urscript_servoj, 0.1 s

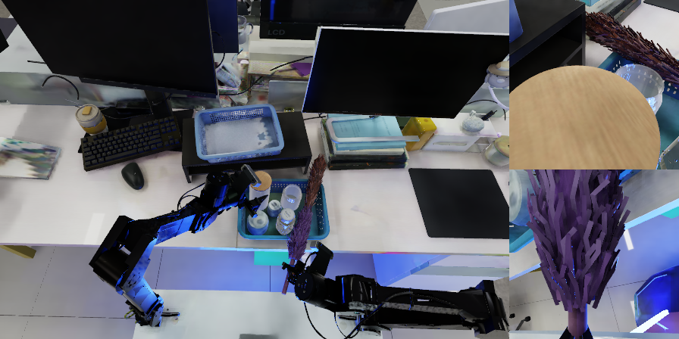R joints 83 51 32 -35 29 99, 117 -82 89, 53 44 -73, -26 -73 -63, 3. L joints -31 95 46 24 23 11, 355 10 108, 50 -76 -41, -83 -55 1, 66. Camera -88 29 953, 52 0 -85, 2 -100 2
servoj([1.4573, 0.8924, 0.5640, -0.6058, 0.5063, 1.7242]) # right
rq_move(245) # right
servoj([-0.5367, 1.6543, 0.8076, 0.4113, 0.3936, 0.1898]) # left
rq_move(64) # left

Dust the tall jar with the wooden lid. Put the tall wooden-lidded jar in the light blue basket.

servoj([1.4088, 0.8730, 0.6837, -0.7230, 0.5127, 1.6903]) # right
rq_move(255) # right
servoj([-0.5326, 1.6215, 0.8338, 0.3510, 0.3940, 0.1969]) # left
rq_move(184) # left
